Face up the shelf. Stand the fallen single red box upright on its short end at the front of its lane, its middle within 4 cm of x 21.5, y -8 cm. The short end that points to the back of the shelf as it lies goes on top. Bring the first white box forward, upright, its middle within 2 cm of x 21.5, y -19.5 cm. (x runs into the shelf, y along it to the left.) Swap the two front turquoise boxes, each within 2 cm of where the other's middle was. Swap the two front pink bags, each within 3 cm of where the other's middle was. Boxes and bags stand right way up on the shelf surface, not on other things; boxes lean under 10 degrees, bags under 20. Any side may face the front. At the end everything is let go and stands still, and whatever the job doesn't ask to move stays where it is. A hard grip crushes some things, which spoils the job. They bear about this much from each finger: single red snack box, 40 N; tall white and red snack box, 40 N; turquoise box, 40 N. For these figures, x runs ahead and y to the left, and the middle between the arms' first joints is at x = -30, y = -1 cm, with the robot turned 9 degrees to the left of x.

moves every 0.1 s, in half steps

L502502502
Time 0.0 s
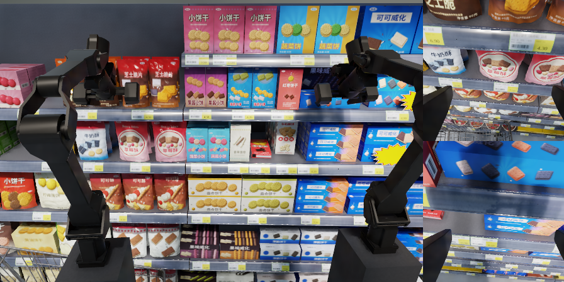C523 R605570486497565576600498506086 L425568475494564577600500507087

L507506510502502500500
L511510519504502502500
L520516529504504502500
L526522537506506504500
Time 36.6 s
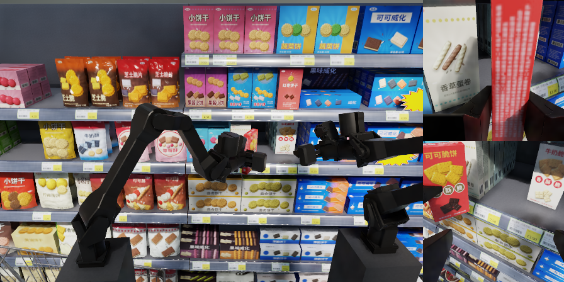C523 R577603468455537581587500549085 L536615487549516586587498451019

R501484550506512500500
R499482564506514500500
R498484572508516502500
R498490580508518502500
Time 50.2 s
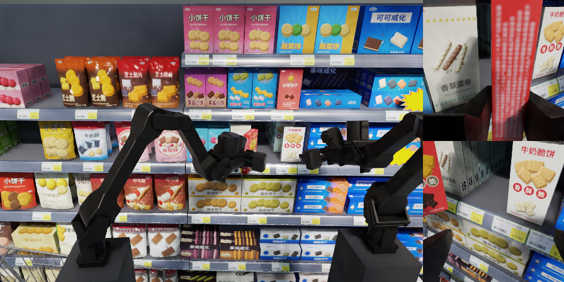C523 R585611475453534582587502549086 L536615487549516586587498451018

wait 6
L504498504
L513496517
L528498533
L540498544502498500500
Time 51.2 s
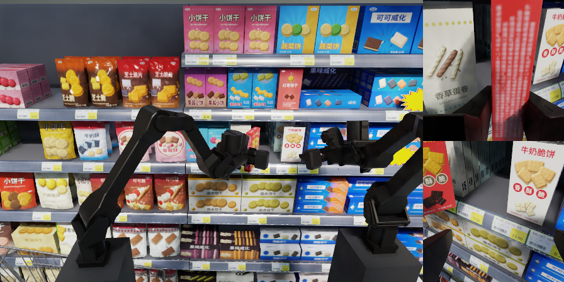C523 R585611475453534582587502549086 L540614491549515586587498451018

L547496554
L549498560502496498500
L549496564
L547496562502496500500
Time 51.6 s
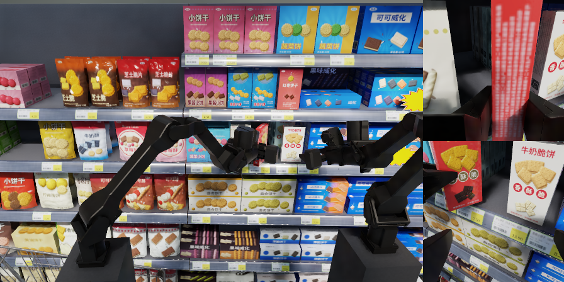C523 R585610475453534582587502549086 L550615503547514587588498453018

L541498556502496500500
L533498550
L526502541502498500500
L518500531
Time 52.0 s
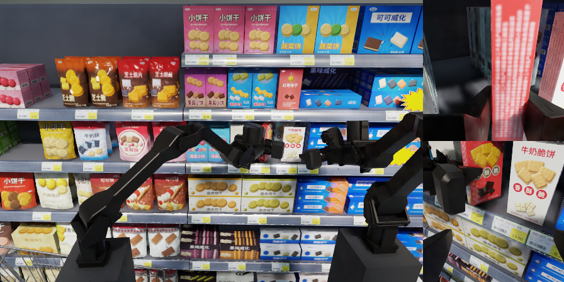C523 R585610475453534582587502549086 L556615511545513588589498454018

L511498517
L504502508
hold
hold
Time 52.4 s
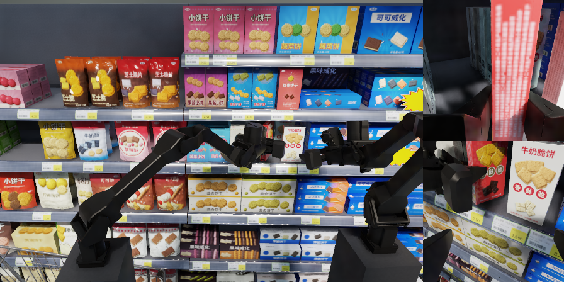C523 R585611475453534582587502549086 L557615514545513588589499455018

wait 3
L500502500
L500506500
L500512500500498500500
L500510500
L500506500
